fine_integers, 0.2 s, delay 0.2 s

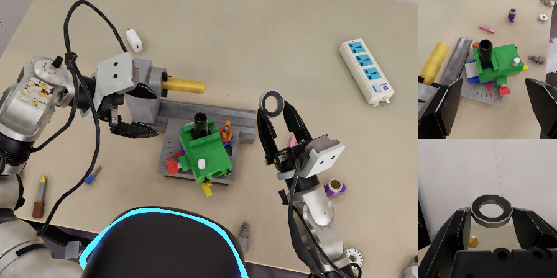R 356 -56 243, 72 58 37, 67 -71 -20, 44. L 307 138 225, 29 -72 -62, -92 -39 2, 70. Camera 46 -38 710, 44 13 -89, 28 -96 0
35585,-5568,24324,-14099,-3284,-19273,4359,30728,13779,22463,20557,-13442,9685,6977

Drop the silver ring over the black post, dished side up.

35093,169,23734,-14882,-9223,-15625,0,30724,13763,22435,20554,-13438,9676,7026
